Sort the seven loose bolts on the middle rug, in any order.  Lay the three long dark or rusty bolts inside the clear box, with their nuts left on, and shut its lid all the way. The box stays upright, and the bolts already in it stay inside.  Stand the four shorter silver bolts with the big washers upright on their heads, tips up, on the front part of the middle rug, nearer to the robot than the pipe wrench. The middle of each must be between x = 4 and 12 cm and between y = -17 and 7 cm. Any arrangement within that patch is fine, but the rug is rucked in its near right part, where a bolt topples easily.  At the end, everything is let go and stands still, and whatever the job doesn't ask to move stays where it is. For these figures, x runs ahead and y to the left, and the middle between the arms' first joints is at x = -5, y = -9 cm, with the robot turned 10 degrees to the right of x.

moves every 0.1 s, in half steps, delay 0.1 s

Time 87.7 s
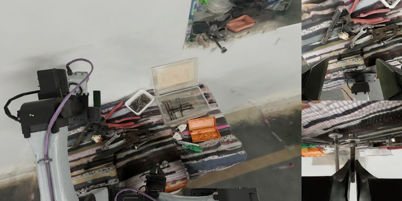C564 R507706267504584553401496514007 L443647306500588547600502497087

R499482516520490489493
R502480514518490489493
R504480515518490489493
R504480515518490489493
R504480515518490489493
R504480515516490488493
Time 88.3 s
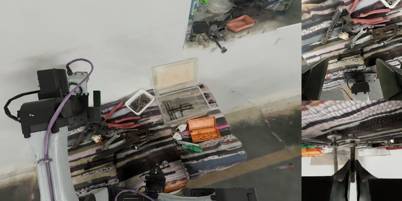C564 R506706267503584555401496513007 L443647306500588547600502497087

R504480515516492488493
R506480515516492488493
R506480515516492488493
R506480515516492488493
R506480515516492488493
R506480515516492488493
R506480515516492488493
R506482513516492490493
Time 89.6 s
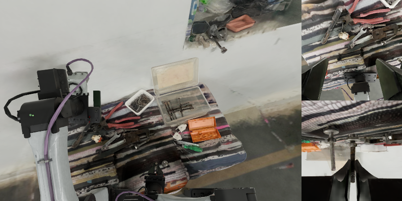C564 R506705268503581559400497509007 L443647306500588547600502497087

R510504504507500493493
R512512504509500493493
R511518506509500493493
R507518505509500495493
R499516504510500500493
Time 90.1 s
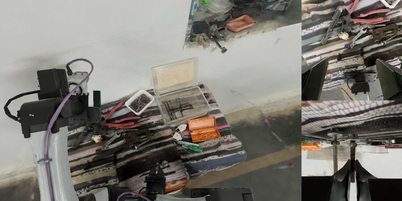C564 R507707269506579561400502508007 L443647306500588547600502497087

R497514504510500504493
R497514504510502504493
R499512504510502504493
R497506504507502505493
R499502504507504505493
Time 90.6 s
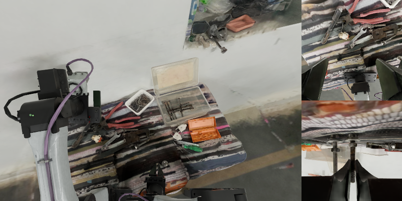C564 R507711269507577563400504506007 L443647306500588547600502497087

R499500504505504505493
R499500504503504505493
R500500502503504505493
R500500502503504505493
R502500502503504505493
R502500502503504505493
R502500502503504505493
R502500502503504505493
R502500502503504505493
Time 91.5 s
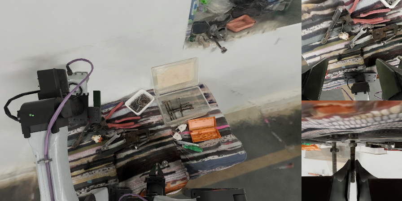C564 R507711269506576565400503506007 L443647306500588547600502497087

hold
hold
hold
hold
hold
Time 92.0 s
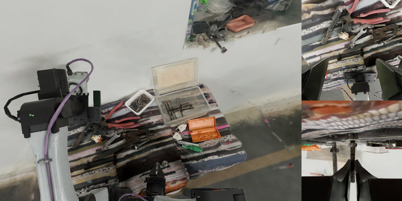C564 R507711269506575565400501508007 L443647306500588547600502497087

R500500500498500500522
R500500500498500500522
R500500500498500500518
hold
hold
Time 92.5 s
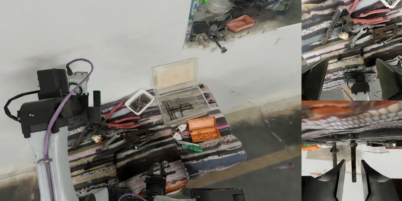C564 R507711269506575566400501508028 L443647306500588547600502497087

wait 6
R500454500
R498406500496502499500
R493398507481510505500
R490410515468518509500
R505452521457524505500
R509482518451522500500
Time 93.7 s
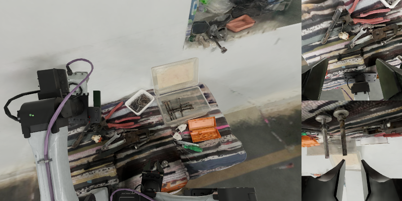C564 R503698272504580560401493515028 L443647306500588547600502497087

R505494509447520504500
R495498505446520508500
R491500505444520509500
R489506504444520509500
R488508502442518509500
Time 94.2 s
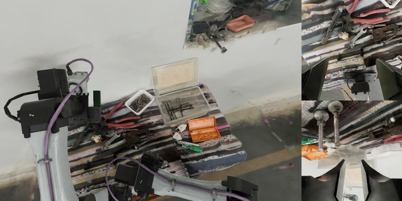C564 R503695278506594535406493535028 L443647306500588547600502497087

R486508500442518511500
R484506499443518515500
R482504497442518519500
R480502497444518523500
R476500498443518525500
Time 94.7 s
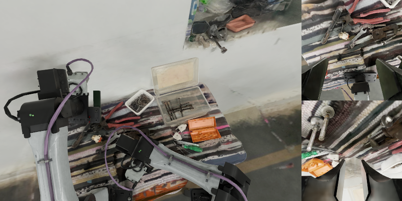C564 R501697284500600507414496552028 L443647306500588547600502497087

R474498500445518530500
R470496499446518532500
R470494499448518536495
R465492501449516539495
R463490502451518541494
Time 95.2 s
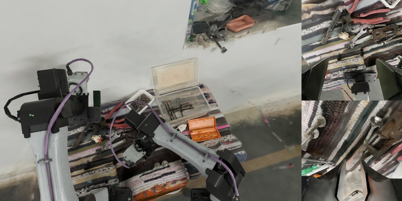C564 R499698290482597483425498566025 L443647306500588547600502497087

R459488504452518545500
R457488505454518547500
R454488509458518550500
R449492514459520552495
R444498520463520555495
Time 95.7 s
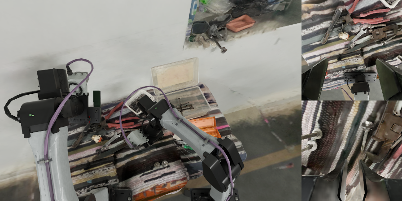C564 R498699294460585465436502577020 L443647306500588547600502497087

R449512512470516550500
R457524501475512543500
R464526494481508533500
R466520499483508530500
R469514503486508526500
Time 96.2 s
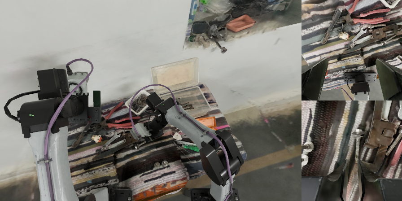C564 R494704296442571460443500582017 L443647306500588547600502497087

R473512502486508524500
R476510500486506522500
R478510499487506520500
R478510499487506520500
R480508499487506518500
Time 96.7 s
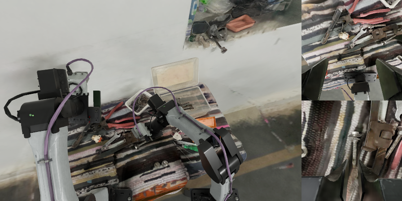C564 R493708296437566460445499584017 L443647306500588547600502497087

R482502499487504516500
R482496497490504515500
R483494495490504515500
R485492496490504515500
R485490496490502513500
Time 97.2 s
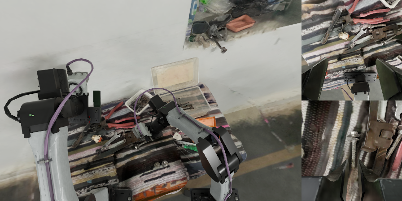C564 R493710297435565460446498584017 L443647306500588547600502497087

R485488496490502513500
R485488496490502513500
R485488496490502513500
R485488496490502513500
R485488496490502513500
R486490498490502513500
R488492498493502509500
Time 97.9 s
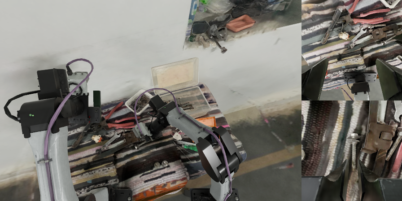C564 R492709296433562459447499585017 L443647306500588547600502497087

R490496500497502506500
R492494501
R494496499
R494496497
R494496497
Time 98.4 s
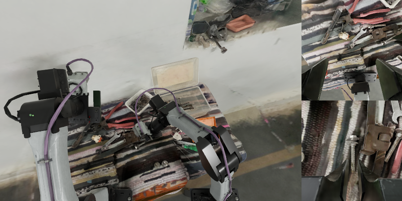C564 R491709296432560459448499585017 L443647306500588547600502497087

R494496497
R496496497
R497496495
R497496495
R497496495
R497496495
R497496495
R496512497
R498526498
R498536498
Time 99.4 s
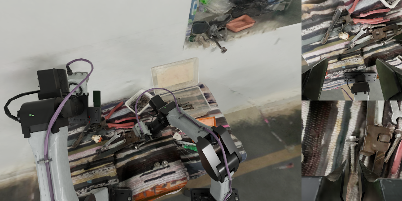C564 R491709296431560459448499585017 L443647306500588547600502497087

R498538500
R498536502
R498528502
R498526502500500502500
R498524500
